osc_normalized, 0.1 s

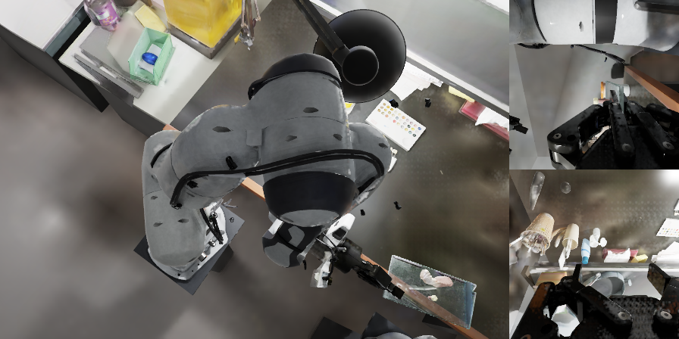R 349 -358 578, 48 -1 -88, 0 100 -1, 88. L 127 -191 304, -4 -100 1, 0 -1 -100, 6. Camera -41 91 1206, 24 17 -96, 57 -82 0

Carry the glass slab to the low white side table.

[0.000, 0.000, 0.000, 0.000, 0.000, 0.000, -0.99, 0.041, 0.013, 0.062, 0.002, 0.001, -0.020, 1.00]
